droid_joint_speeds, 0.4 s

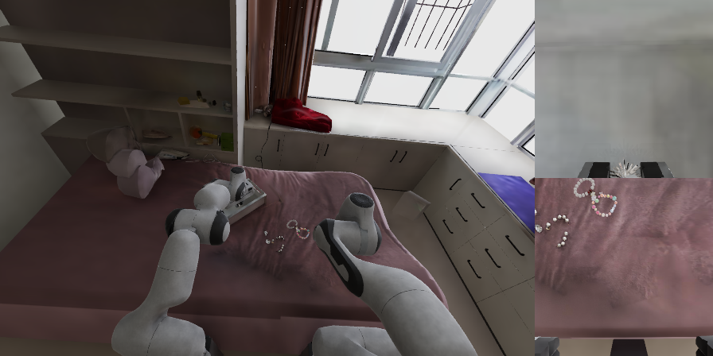R joints 0 -39 -1 -158 1 121 45, 337 -280 356, 4 2 -100, -1 -100 -2, 78. L joints -8 58 -1 -74 3 131 -8, 729 170 70, -1 3 -100, 67 -74 -3, 18. Camera -111 -7 1148, 71 1 -71, 4 -100 3

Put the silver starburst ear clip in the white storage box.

[0.00, 0.00, 0.00, 0.00, 0.00, 0.00, 0.00, 0.00, -0.01, 0.07, 0.01, 0.05, 0.01, 0.01, 0.00, 0.80]
